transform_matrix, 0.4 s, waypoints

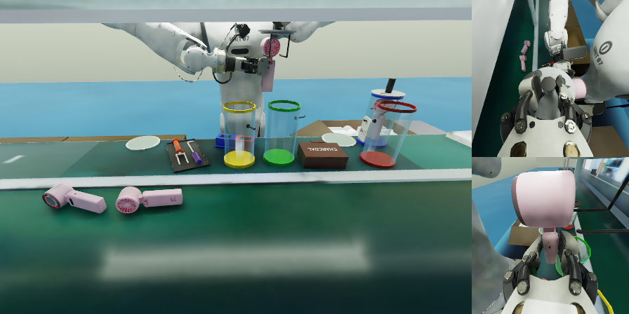R 227 95 341, -15 98 -11, 99 15 -1, 30. L 291 112 483, -1 -91 -42, -100 1 1, 24. Camera 1059 6 441, -87 -2 -50, -2 100 -1
right matrix: -0.010 0.989 -0.147 0.227 0.107 0.148 0.983 0.095 0.994 -0.006 -0.107 0.341; gripper: 0.030
left matrix: 0.005 -1.000 -0.009 0.291 -0.419 0.006 -0.908 0.112 0.908 0.008 -0.419 0.483; gripper: 0.024

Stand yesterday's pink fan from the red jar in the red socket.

right matrix: -0.014 0.989 -0.148 0.217 0.105 0.148 0.983 0.093 0.994 -0.001 -0.106 0.343; gripper: 0.000
left matrix: 0.005 -1.000 -0.001 0.292 -0.419 -0.001 -0.908 0.113 0.908 0.005 -0.419 0.482; gripper: 0.000
